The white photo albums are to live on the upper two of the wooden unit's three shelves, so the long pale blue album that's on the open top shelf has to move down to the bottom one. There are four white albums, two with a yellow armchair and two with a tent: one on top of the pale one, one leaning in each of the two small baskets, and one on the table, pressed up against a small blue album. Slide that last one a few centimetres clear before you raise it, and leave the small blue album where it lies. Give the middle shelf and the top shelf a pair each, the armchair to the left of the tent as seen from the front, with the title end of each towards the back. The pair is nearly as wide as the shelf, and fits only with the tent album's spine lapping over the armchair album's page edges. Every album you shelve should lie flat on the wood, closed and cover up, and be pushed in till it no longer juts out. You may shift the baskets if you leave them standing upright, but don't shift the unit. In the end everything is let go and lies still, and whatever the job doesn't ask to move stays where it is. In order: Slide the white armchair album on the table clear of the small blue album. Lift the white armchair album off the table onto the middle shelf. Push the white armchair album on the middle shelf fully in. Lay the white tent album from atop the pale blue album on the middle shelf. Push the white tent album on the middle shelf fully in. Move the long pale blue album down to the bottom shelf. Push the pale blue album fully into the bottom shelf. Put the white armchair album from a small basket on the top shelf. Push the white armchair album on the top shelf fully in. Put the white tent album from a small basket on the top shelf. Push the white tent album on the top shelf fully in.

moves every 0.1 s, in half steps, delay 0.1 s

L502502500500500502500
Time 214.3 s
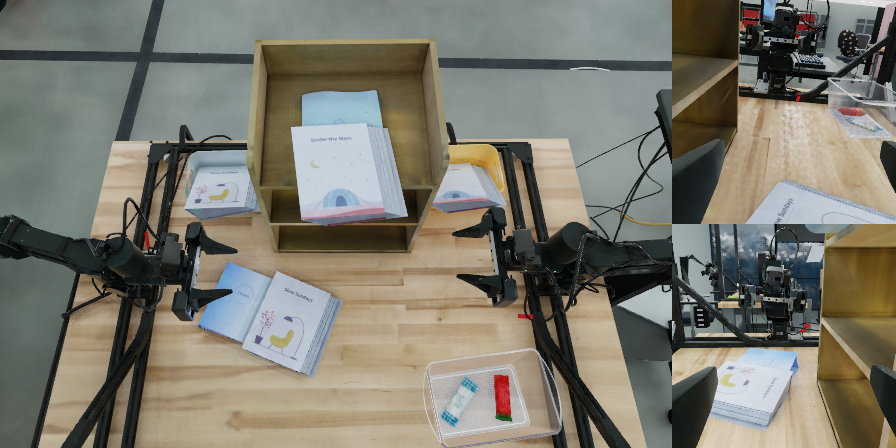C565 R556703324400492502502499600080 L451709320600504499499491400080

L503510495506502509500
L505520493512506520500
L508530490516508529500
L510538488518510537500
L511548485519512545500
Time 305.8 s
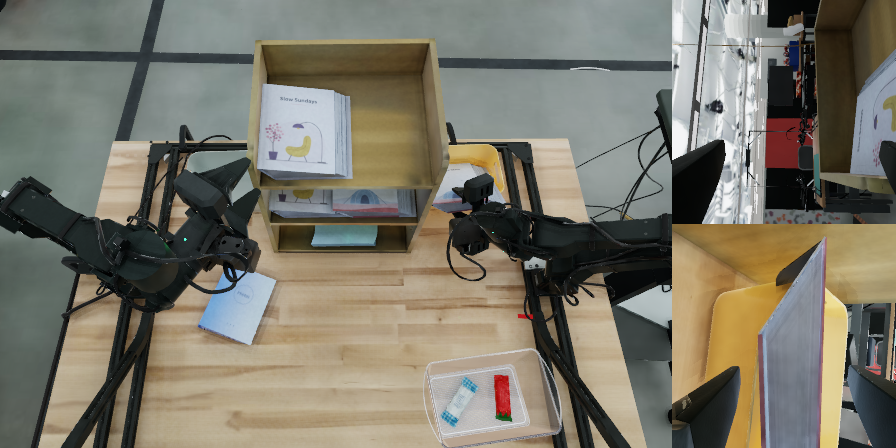C565 R567732369457550575487414550050 L471639331556501583500600499079

R500500498500500500460
R500500500500500500475
R500500500500500500475
R500502500500500500475
hold
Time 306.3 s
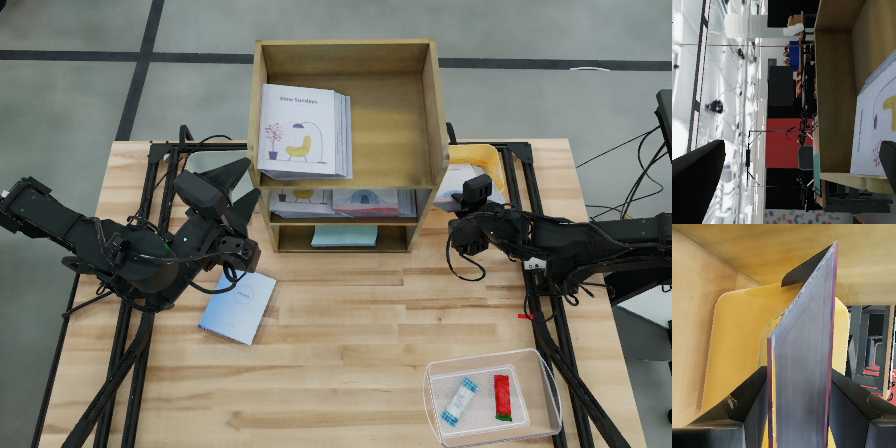C565 R567732369457550575486414549026 L471639331556501583500600499079

hold
R501480496
R502460489
R501446477510502500490
R500442469521502502490
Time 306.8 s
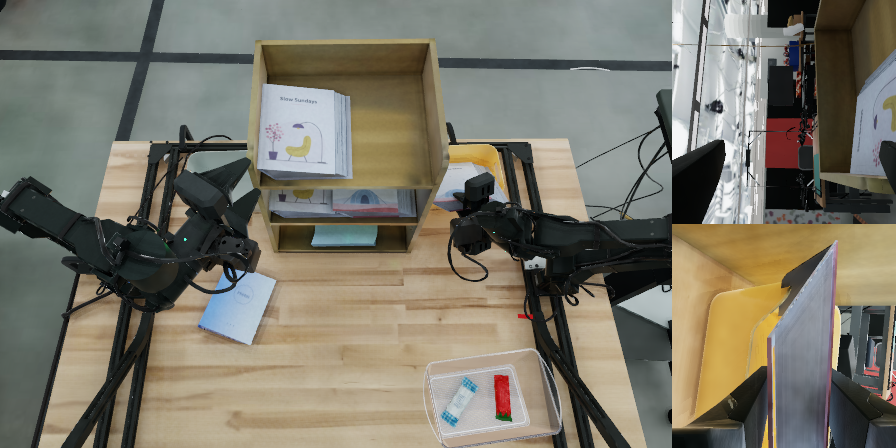C565 R567728368457550575486414549026 L471639331556501583500600499079

R501448467525502501490
R502454469525502501490
R503452475523502501490
R502446481521502502490
R502444491517502503490
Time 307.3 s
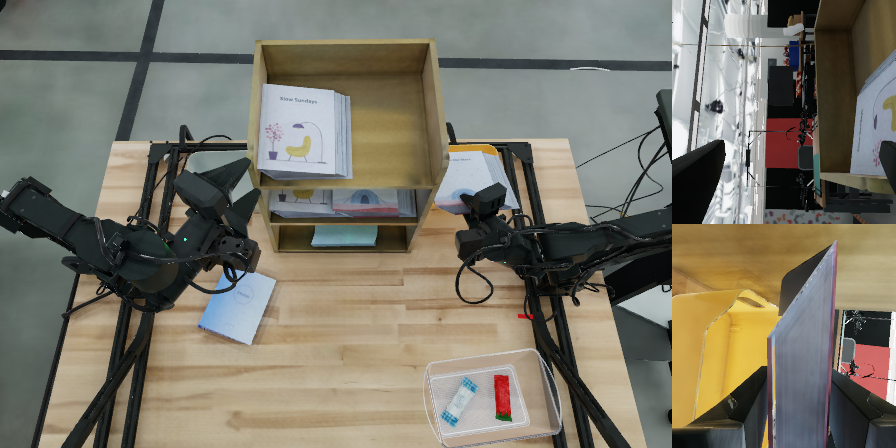C565 R567715361457533584487405530026 L471639331556501583500600499079

R501440496513502503490
R500434502511502504490
R500428502511502506490
R503418505513504505490
R505408503511504506490
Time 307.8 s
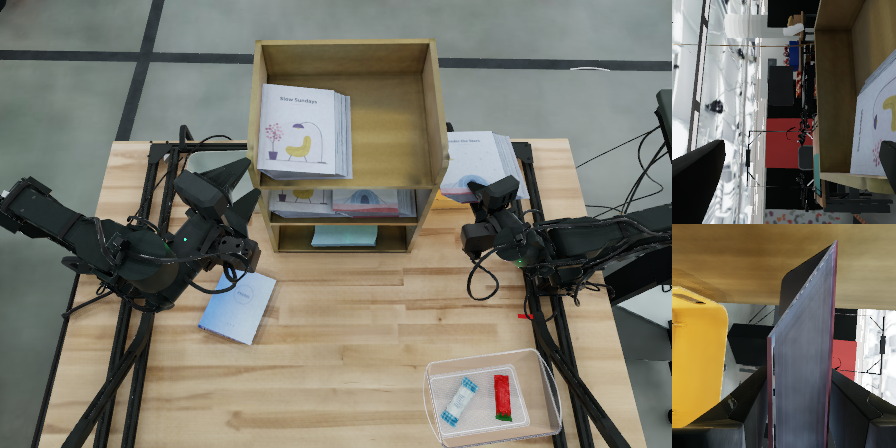C565 R567699360457521588490402519026 L471639331556501583500600499079

R505404503509504506490
R505404503509504506490
R504404501510502508490
R506402501511502506490
R504404499509502506490
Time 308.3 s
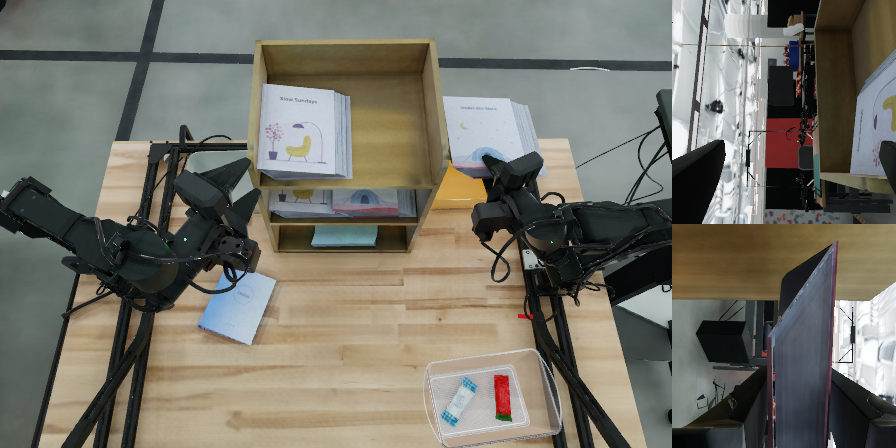C565 R568675361459511590496401510026 L471639331556501583500600499079

R504400497510502508490
R491404494507502507490
R482408491507500505490
R458420484507498503490
R436432478507494503490
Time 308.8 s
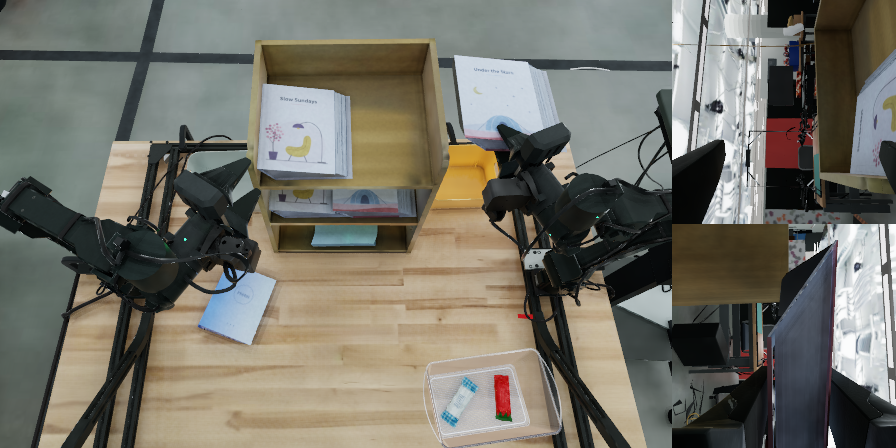C565 R565652360459502591501400502026 L471639331556501583500600499079

R430448476504494501490
R432464477504496499490
R443474481504496499490
R443482479
R436486478502498500490
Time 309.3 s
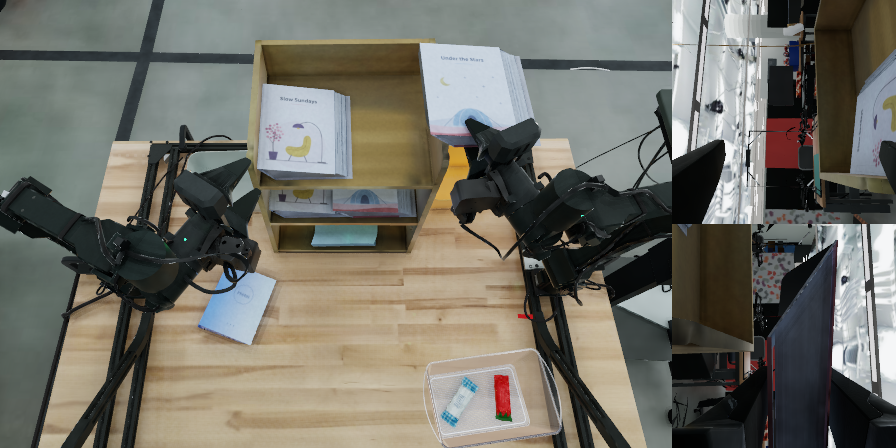C565 R549642354456498590501400498026 L471639331556501583500600499079

R443490481
R443494483502496500490
R435498483504496499490
R442500485
R442502487
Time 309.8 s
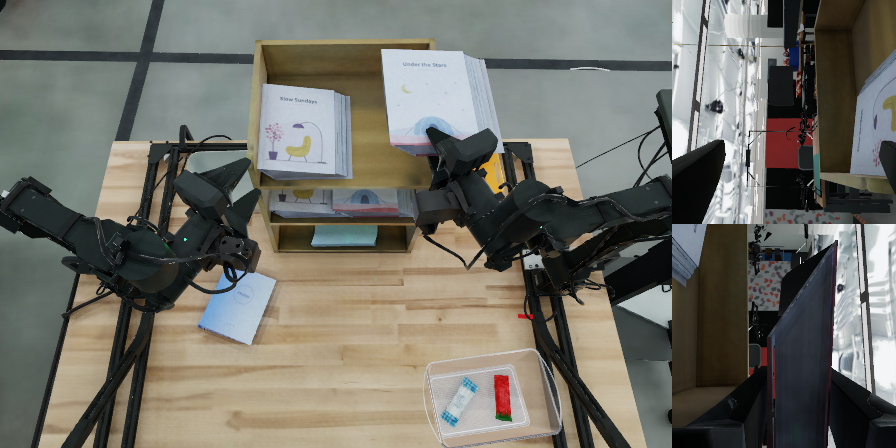C565 R533641349454496589500400496026 L471639331556501583500600499079

R440504488502498500490
R438508488
R457504490502498502490
R466506493
R470510494
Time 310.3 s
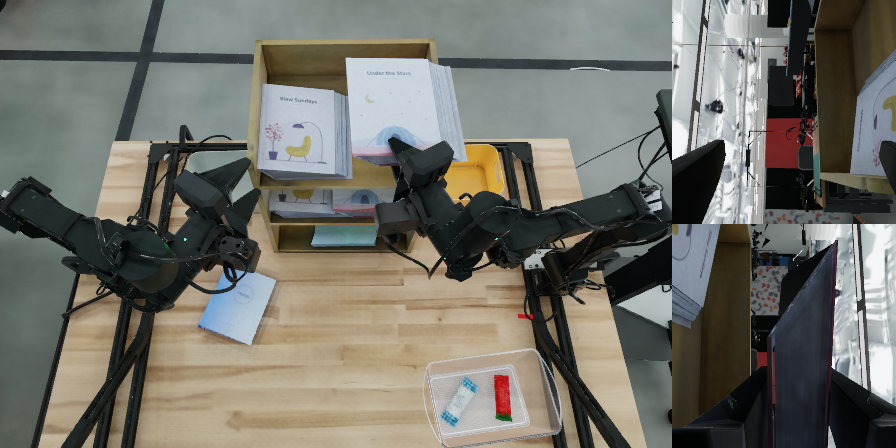C565 R520643347453495588500400494026 L471639331556501583500600499079

R473510495
R477508497
R481506498502498500490
R485502497
R487502497
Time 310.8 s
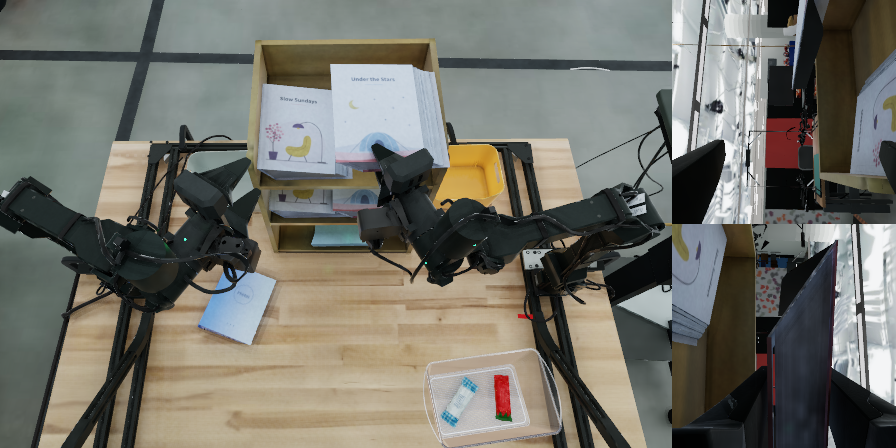C565 R515645346452495588499400494026 L471639331556501583500600499079

R492502500
R491502498
R492502500
R489502498
R494502499
